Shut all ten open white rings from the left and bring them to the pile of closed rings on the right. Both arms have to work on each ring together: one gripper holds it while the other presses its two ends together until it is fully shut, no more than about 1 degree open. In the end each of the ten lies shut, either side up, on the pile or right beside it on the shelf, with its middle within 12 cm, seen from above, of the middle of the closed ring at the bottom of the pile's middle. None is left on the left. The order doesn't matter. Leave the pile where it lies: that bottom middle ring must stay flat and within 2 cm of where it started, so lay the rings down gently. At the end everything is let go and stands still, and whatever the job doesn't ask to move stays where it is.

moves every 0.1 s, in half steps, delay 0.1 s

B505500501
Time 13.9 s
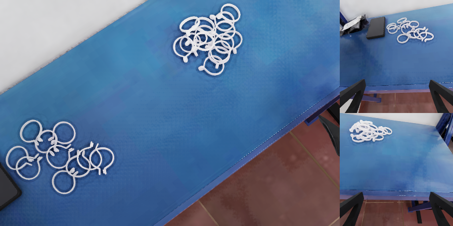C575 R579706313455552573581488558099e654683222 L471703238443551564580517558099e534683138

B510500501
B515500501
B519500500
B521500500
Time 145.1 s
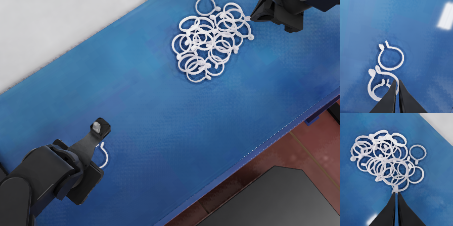C575 R536705357448585508516500599003e633646328 L459714281514598515578498438004e441642202

R485536541501522498498
R489524532500516500498
R495518524502508501498
R499518522
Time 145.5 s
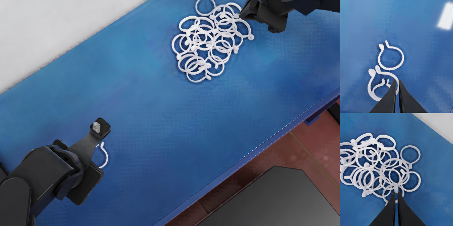C575 R534710360449585512524500597003e629650327 L459714281514598515578498438004e441642202

R501518518
R501516516
R499514512
R500514510
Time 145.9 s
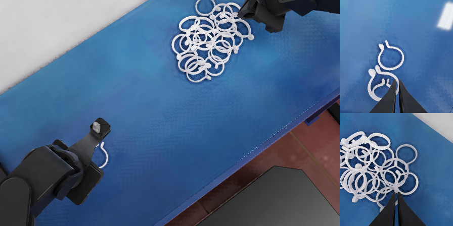C575 R534714362449585513525500597003e628651327 L459714281514598515578498438004e441642202

R500510510
R500508510
R500510510
R498506509e494508495
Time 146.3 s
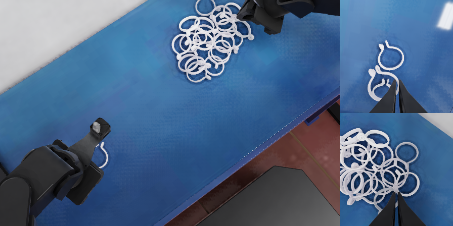C575 R534716362449585514525500597003e627651327 L459714281514598515578498438004e441642202

R500502507
R500498507
R504494515
R505494516
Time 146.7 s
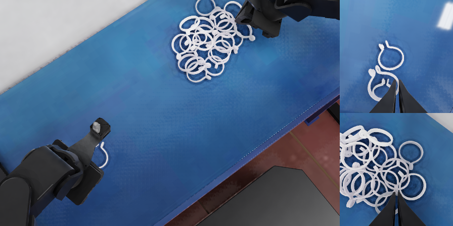C575 R533717361449585513524500597003e626652326 L459714281514598515578498438004e441642202

R503494512
R503494510
R502496507
R502498507
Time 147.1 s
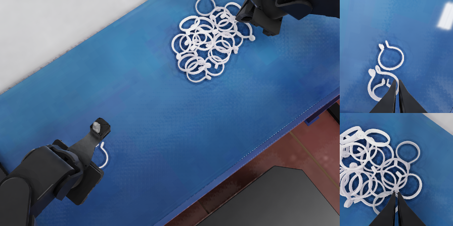C575 R534717362449585513525500597004e626652326 L460714281515598515578498437004e441642201

R502498504
R502498504
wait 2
R500500503500500500516 L508492506507510500497
R499498502500500500516 L514484511515520504497
R500500503500500500514 L521482518520526507497
L528484523521528506497
R504492501 L535488526521528506497
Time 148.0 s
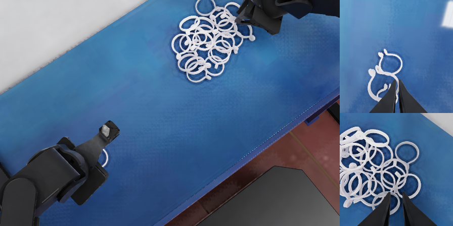C575 R534717362449585513525500597018e627652326 L463711284514596526566510426004e441642201

R507484500 L537492527521530506497
R511468498 L544494528522532504497
R514456495 L543496529521530506497
R499458474508490506523 L553498529519532504497
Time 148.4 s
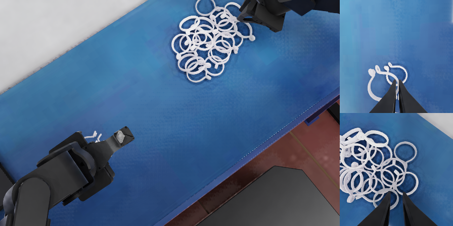C575 R535712363450585513526500597018e628651326 L466710288514592536553524418004e441642202

R485466454516480509523 L557498530520534503497
R471480428518472509514 L555498531520532503497
R467486418517470510500 L550500527518530503497
R477496433511478506500 L540500520512520501497
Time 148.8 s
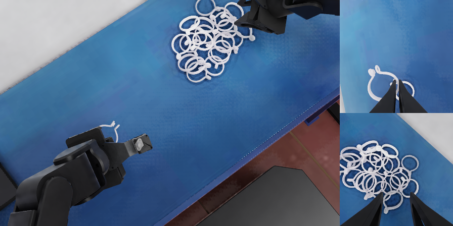C575 R529705354441579517512488599040e631651325 L473710294520587546533538414004e441643204

R479500432511478506500 L542498521512520501497
R471498428517474508500 L542500524518526503497
R474498431510478507500 L540500520513520502497
R470500423510476507500 L541502518512522501497
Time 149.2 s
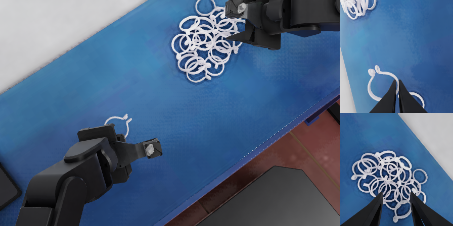C575 R526703347436575518501478598040e631652324 L477710296522583551522546414004e441643206

R463498420516472509500 L544500525516526502497
R465500419508476509500 L537500520512520501497
R459498415507476510500 L541502518512520501497
R455496414514472511500 L542504521516526505497
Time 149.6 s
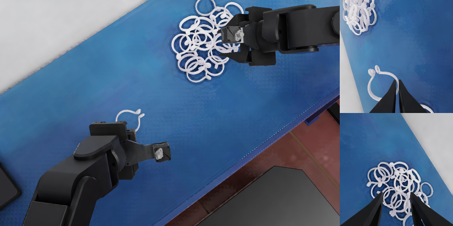C575 R521702339430569518490466593040e630653324 L481710300528579555509555417004e441643208

R463498420508476509500 L540504517512520501497
R459498415507476510500e479528484 L538504516509518502497
R458496416514472511500e476528482 L533504519513520502497
R463500420506476509500 L528504516510516503497
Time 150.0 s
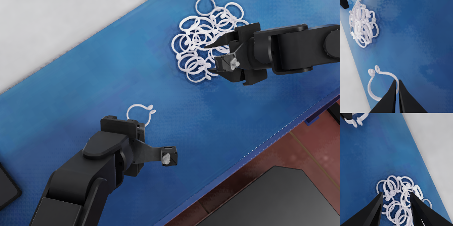C575 R513700328423563514477453585040e627656323 L487709303535573559496564423004e442643211

R459498417506476509500 L520508507502508501497
R462498424513476510500 L509508504
R462498424508478509500 L506506505
R460496430504482508500 L508506506
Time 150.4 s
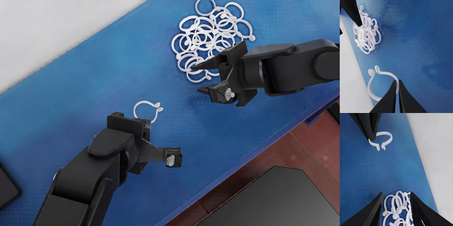C575 R508700319420559510470446578040e623658321 L487709304535572559495565424004e442643212

R465496447504486505500 L509508504
R466498452502488504500 L508508503
R471498458502490504500 L503508502
R474500461502490504500 L497506500
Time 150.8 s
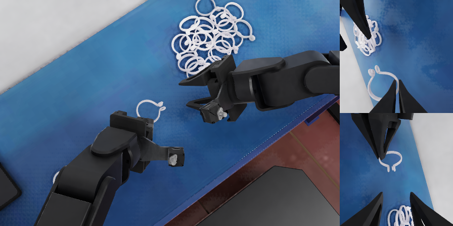C575 R503700314418556507467442574040e619660321 L489710304536572559494565424004e442643213

R482502467500492503500 L496504502
R481506476
R482510481
R478512483
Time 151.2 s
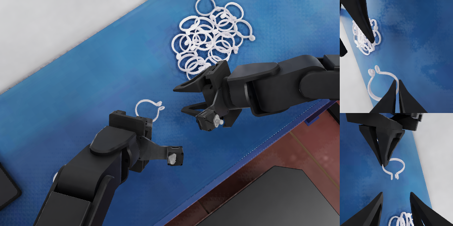C575 R501700312417556506466441573040e617661321 L488710304536573559494565424004e442643213

R479512482
R483510482
R489506482
R493504480
